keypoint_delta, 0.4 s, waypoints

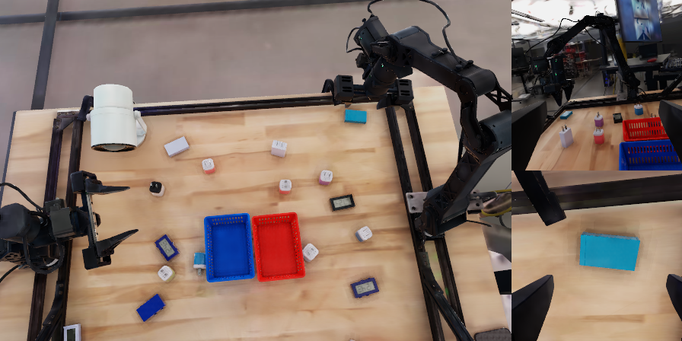R 275 864 486, -8 100 0, 100 8 -2, 80. L -251 713 171, 97 -12 22, 24 16 -96, 80. Camera 942, 0 94 33, 100 0 0

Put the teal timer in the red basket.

R496509519521510504520491487 L500500500
